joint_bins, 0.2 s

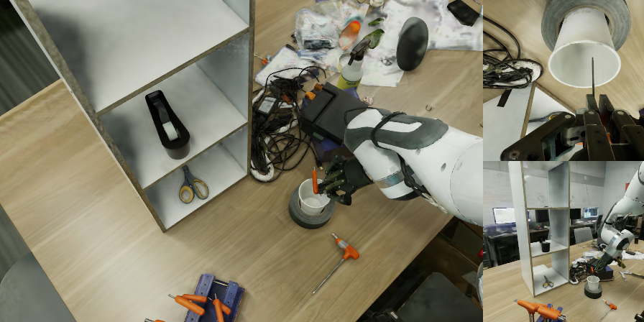R joints -15 25 -10 -126 68 141 -134, 542 -162 173, 36 40 -84, -78 63 -3, 10. Camera 361 236 1115, 35 -28 -89, -63 -78 -1

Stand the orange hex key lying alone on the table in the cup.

128 139 129 133 137 129 119 0
